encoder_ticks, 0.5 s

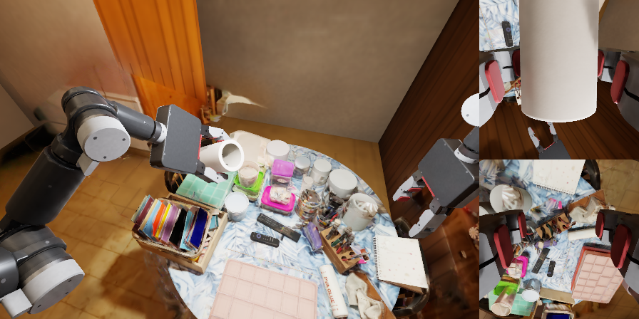R joints -42 66 -117 76 38 -111 -65, 446 -533 396, 1 -1 -100, -99 13 -1, 106. L joints -134 -107 131 -86 -18 88 -130, 584 41 520, 44 -48 -76, 83 -12 55, 86. Torso joints 357. Base. Camera 77 -4 1033, 70 -1 -71, -1 -100 -1
1572,2798,713,2908,2483,781,1307,106,520,830,3539,1065,1849,3047,569,86,357,0,0,2048

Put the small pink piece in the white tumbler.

1579,2793,707,2908,2493,778,1309,106,513,829,3539,1063,1847,3050,564,82,317,0,0,2048
